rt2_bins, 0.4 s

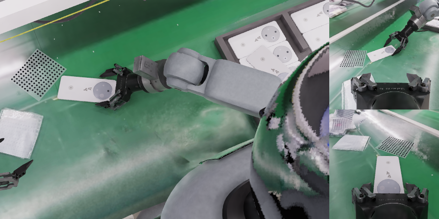R 461 134 6, 39 69 -60, 87 -49 0, 84. L 339 357 152, 40 -68 -62, -86 -51 0, 88. Camera 30 125 1012, 28 -13 -95, -41 -91 0

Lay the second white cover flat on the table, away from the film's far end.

0 128 128 129 127 128 128 104 128 128 128 128 128 128 33
